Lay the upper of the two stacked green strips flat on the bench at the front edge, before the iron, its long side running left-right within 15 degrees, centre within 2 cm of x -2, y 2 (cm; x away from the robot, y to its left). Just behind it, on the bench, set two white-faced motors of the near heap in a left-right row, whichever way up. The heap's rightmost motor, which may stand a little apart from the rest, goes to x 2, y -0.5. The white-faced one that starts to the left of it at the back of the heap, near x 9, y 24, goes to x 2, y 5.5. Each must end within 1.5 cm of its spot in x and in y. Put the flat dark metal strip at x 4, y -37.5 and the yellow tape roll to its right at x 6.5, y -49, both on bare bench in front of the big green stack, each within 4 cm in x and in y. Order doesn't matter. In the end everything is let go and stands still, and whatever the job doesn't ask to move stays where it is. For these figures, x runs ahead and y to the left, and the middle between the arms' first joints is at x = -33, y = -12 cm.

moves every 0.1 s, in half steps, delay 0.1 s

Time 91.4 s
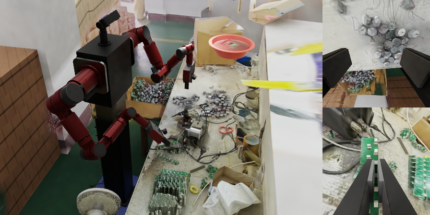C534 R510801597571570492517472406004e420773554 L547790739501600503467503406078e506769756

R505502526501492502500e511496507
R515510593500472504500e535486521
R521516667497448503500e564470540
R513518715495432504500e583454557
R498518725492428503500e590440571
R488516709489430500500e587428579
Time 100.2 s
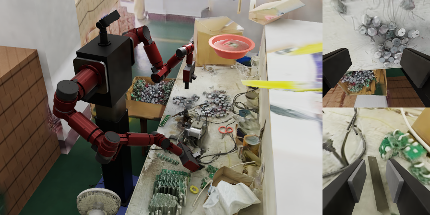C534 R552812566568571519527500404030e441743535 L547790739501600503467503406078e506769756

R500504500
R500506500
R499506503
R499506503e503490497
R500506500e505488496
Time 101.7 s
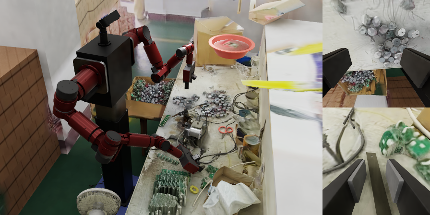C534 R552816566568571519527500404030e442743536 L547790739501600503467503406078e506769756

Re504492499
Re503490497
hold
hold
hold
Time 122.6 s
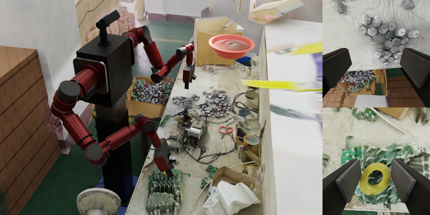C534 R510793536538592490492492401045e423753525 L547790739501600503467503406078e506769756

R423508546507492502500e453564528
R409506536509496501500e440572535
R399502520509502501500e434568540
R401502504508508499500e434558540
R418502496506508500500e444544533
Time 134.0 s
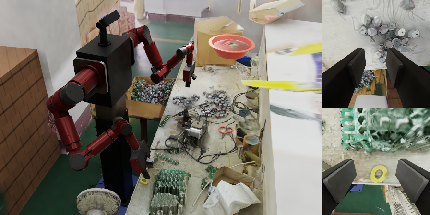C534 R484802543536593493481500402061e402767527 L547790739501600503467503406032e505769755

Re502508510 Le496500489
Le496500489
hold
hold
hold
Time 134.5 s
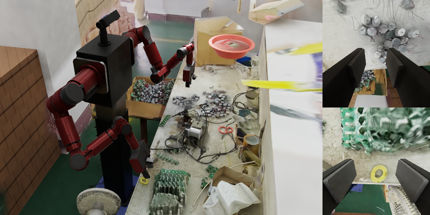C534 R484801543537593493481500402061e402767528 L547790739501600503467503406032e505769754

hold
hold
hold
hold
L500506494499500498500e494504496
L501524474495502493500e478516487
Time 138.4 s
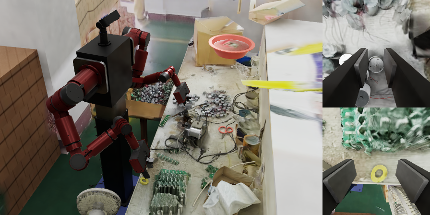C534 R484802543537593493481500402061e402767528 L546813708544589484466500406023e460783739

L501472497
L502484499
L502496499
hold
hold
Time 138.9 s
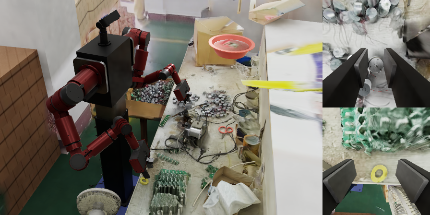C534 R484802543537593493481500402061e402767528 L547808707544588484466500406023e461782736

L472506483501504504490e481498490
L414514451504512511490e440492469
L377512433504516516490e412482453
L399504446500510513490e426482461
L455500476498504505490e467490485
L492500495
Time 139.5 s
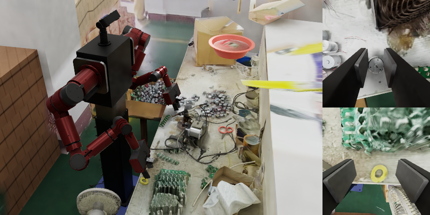C534 R484802543537593493481500402061e402767528 L526810697535592483457499410023e449780730

hold
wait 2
L499498456497518492490e505506509
L481496362489558481490e516516530
L441504311485584476490e523524545
L427510361489566483490e518518538
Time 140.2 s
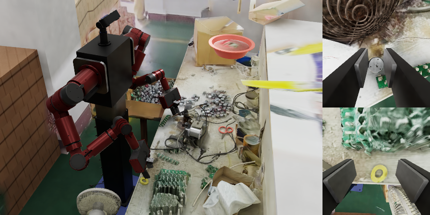C534 R484802543537593493481500402061e402767528 L522809675536587465432498427023e449781732

L460510451498526494490e507508519
L493504494
hold
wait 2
L500506500
L500512500
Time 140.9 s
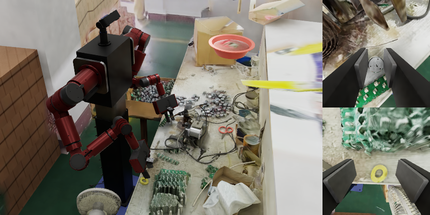C534 R484802543537593493481500402061e402767528 L515811663532584456419500442023e451784737

L501512502
L501508502
L501508502
L498504501500500500514
L498502501500500500509
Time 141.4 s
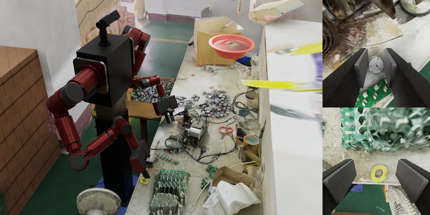C534 R484802543537593493481500402061e402767528 L515813663532584456419500442028e451784738

hold
hold
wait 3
L500488500
L500476500
L501472497500500500492
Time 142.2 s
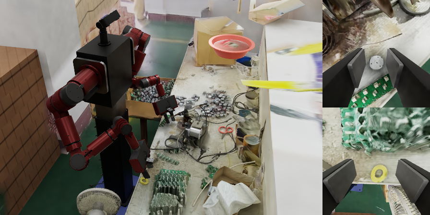C534 R484802543537593493481500402061e402767528 L515812664532584456419500442032e451784738

L501472497500500500492
L501482497
L502494499
hold
hold
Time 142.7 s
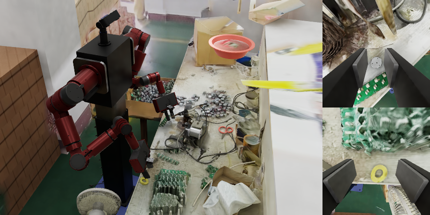C534 R484802543537593493481500402061e402767528 L515807663532584456419500441026e453783735

hold
L505502509501498502500e507500502
L518506532505494509500e526500501
L532506558513488517500e549498499
L541496576515484522500e567496497
L544482584513484523500e576492498
L541468583512486521500e577488499
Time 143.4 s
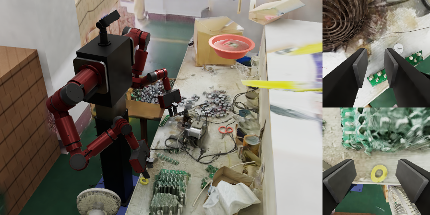C534 R484802543537593493481500402061e402767528 L521808678521592467425494434025e463782735

L534462575509488518500e570484500
L525464557505490513500e554486501
L516476532502494506500e532490501
L509490512e513496500
hold
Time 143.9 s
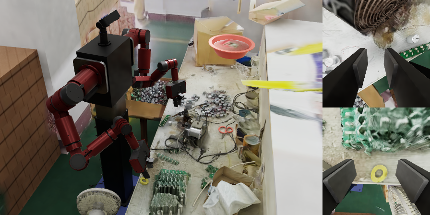C534 R484802543537593493481500402061e402767528 L527801693511596475432489427025e477779736

hold
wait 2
L531514521505506496500e521500522
L601540571511518490500e561500573
L654542618512520485500e588490610
L633518611508510486500e573484593
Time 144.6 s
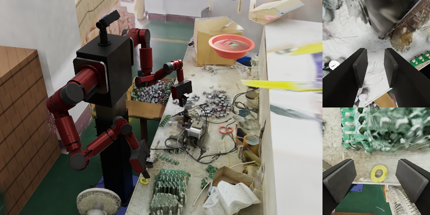C534 R484802543537593493481500402061e402767528 L541806702514596477425495434025e484779743

L559502557504502494500e530490542
L512500515
hold
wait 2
L500510500
L499522503
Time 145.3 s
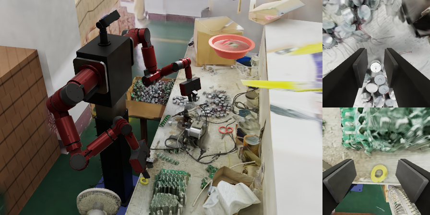C534 R484802543537593493481500402061e402767528 L553808713517596479423500436025e492778754

L497528503
L499528503
L498520505
L494512507
L491508510e483508495
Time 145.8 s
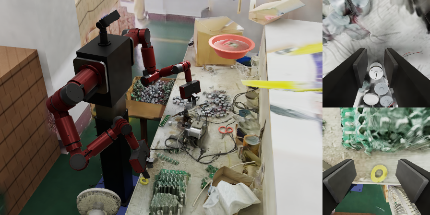C534 R484802543537593493481500402061e402767528 L553814714517596479423500436025e489779756

L490504512e482508496
L489502510
L490500512
L494500507500500500493
L498500501500500500493
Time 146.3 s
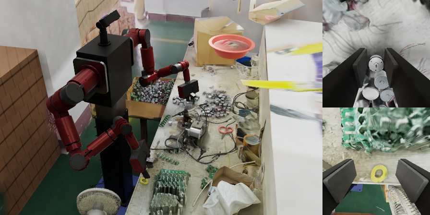C534 R484802543537593493481500402061e402767528 L551814717517596479423500436025e486781756

L500500500500500500492
L500500500500500500493
L500500500500500500493
L500492500
L500482500
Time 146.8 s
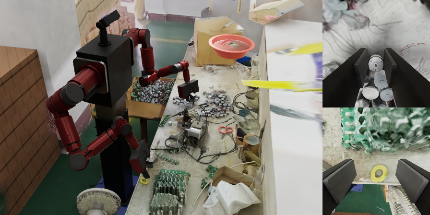C534 R484802543537593493481500402061e402767528 L550814717517596479423500436023e486781756

L501478497
L499478498e501496480
L498478494e499498475
L496480489
L494480489
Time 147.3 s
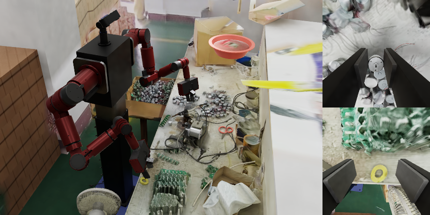C534 R484802543537593493481500402061e402767528 L550809716517596479423500436023e487780752

L495480491
L498488494
L501496497
hold
hold
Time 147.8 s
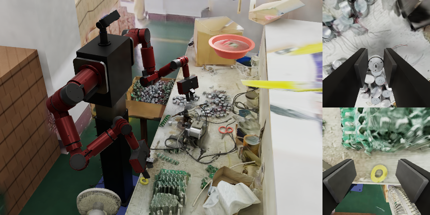C534 R484802543537593493481500402061e402767528 L549806715517596479423500436023e487779749

hold
L474506471499494503490e480506480
L418510411495484510490e442510436
L380498372488478515490e417508407
L404486395487482511490e430500426
L457490452493492505490e469498469
L490498491
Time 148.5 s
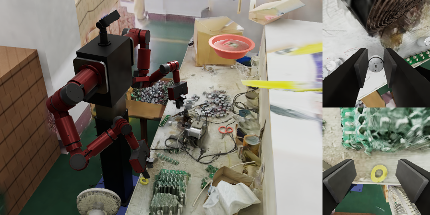C534 R484802543537593493481500402061e402767528 L530805694513596475434490426023e475780735

hold
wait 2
L490512480504498499490e492502496
L468534435511494494490e473502484
L445542403513492489490e459502475
L447528419507496489490e465500481
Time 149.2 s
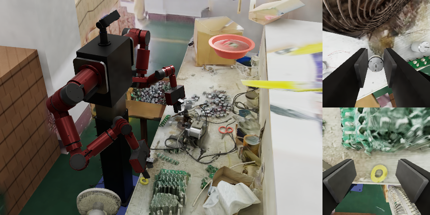C534 R484802543537593493481500402061e402767528 L525809684518596481437496422023e471780733

L472512465e485500493
L493504494
hold
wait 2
L500508500
L500514500
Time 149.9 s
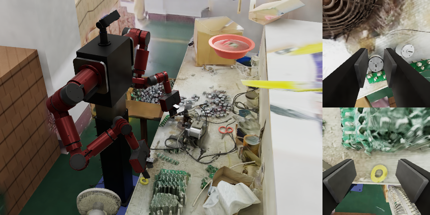C534 R484802543537593493481500402061e402767528 L520812677522596482438500422023e467780731

L501512502
L501508502
L498504501502500499514
L498502501502500499509
hold
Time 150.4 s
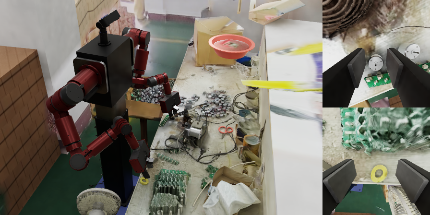C534 R484802543537593493481500402061e402767528 L520814677522596483438500422033e467781732

hold
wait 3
L500490500
L500480500
L500476500
L500476500
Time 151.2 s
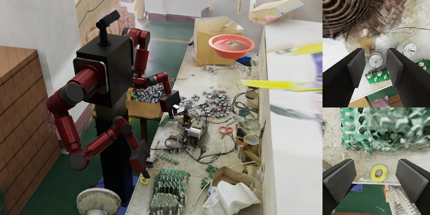C534 R484802543537593493481500402061e402767528 L520812677522596483438501421033e467780731

L494478502e510498498
L491480505e507500502
L492482507
L492482507
L489480506
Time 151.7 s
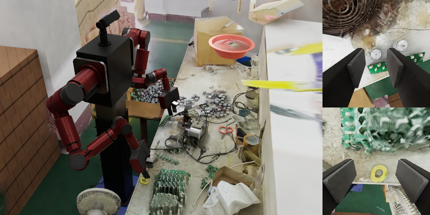C534 R484802543537593493481500402061e402767528 L518806679522596483438501421033e468780730

L489480506
L489482506
L489482506
L495490504
hold
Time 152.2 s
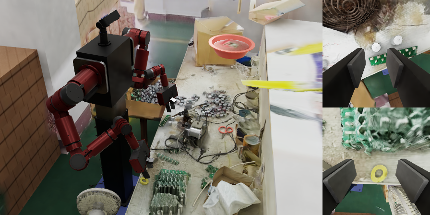C534 R484802543537593493481500402061e402767528 L515802681522596483438501421033e468779729

hold
hold
hold
hold
hold
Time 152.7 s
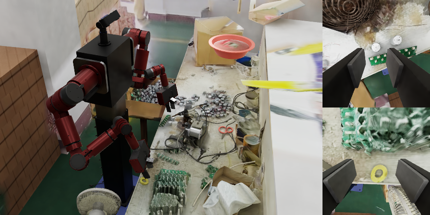C534 R484802543537593493481500402061e402767528 L515801681522596483438500422033e468779729

hold
hold
hold
hold
hold
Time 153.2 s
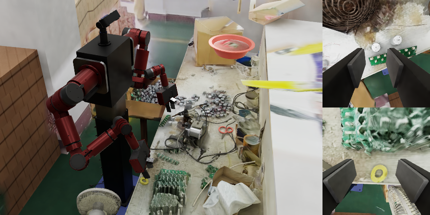C534 R484802543537593493481500402061e402767528 L515801681522596483438500422033e468779729

hold
hold
hold
hold
hold
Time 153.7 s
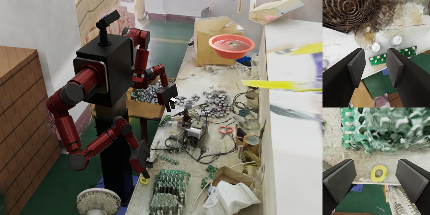C534 R484802543537593493481500402061e402767528 L515801681522596483438500422033e468779729

done
